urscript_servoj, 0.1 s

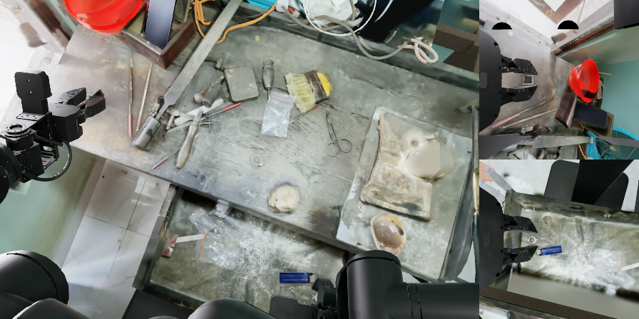R joints -73 -34 130 -133 -67 64 -24, 135 -145 -69, 0 1 -100, 96 27 0, 37. L joints 61 49 30 -119 69 18 22, 319 502 18, 65 20 -73, 30 -96 0, 31. Camera 158 56 828, 21 10 -97, 43 -90 0
servoj([-1.2726, -0.5904, 2.2710, -2.3175, -1.1749, 1.1134, -0.4198]) # right
rq_move(167) # right
servoj([1.0598, 0.8496, 0.5218, -2.0842, 1.2092, 0.3110, 0.3820]) # left
rq_move(182) # left

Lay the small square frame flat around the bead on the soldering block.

servoj([1.0599, 0.8492, 0.5219, -2.0847, 1.2078, 0.3106, 0.3811]) # left
rq_move(207) # left
